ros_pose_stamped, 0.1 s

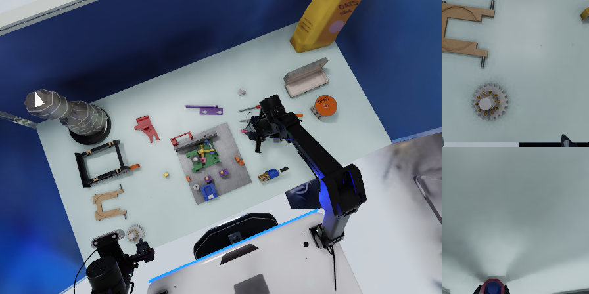R 438 -202 16, 22 43 -88, -87 50 3, 14. L 230 272 194, 47 -1 -88, -2 -100 0, 79. Camera 284 -35 968, 14 -6 -99, -37 -93 0
right_pose: {position: {x: 0.4377, y: -0.2024, z: 0.0164}, orientation: {x: -0.482, y: 0.840, z: 0.134, w: 0.207}}
right_gripper: {position: 0.0136}
left_pose: {position: {x: 0.2297, y: 0.2720, z: 0.1938}, orientation: {x: 0.971, y: -0.010, z: 0.240, w: 0.004}}
left_gripper: {position: 0.0786}

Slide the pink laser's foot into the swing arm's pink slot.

right_pose: {position: {x: 0.4386, y: -0.2040, z: 0.0163}, orientation: {x: -0.480, y: 0.842, z: 0.130, w: 0.207}}
right_gripper: {position: 0.0000}
left_pose: {position: {x: 0.2296, y: 0.2718, z: 0.1936}, orientation: {x: 0.971, y: -0.010, z: 0.240, w: 0.004}}
left_gripper: {position: 0.0787}
